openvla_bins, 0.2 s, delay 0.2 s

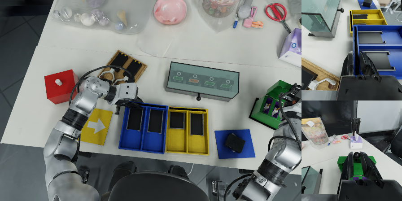R 440 -38 587, 47 -76 45, 88 46 -15, 16. L -36 13 671, 77 30 56, -12 93 -34, 14. Camera 692, 0 -35 -94

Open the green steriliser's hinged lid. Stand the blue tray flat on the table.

127 129 128 130 127 128 32 125 131 137 128 128 126 0
